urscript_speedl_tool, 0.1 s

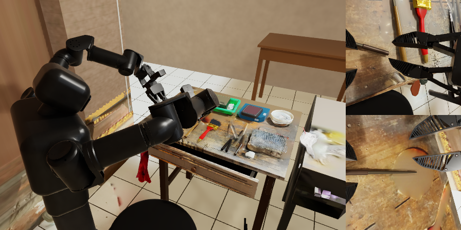R 44 703 1067, -38 75 54, 82 0 57, 27. L -39 670 1127, 50 74 -45, -67 0 -74, 24. Camera 765, 0 53 85, 100 0 0

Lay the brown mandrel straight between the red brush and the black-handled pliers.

speedl(in_tool([0.004, -0.003, 0.062, 0.00, 0.00, 0.00]), a=5) # right
rq_move(184) # right
speedl(in_tool([0.000, 0.000, 0.000, 0.00, 0.00, 0.00]), a=5) # left
rq_move(189) # left
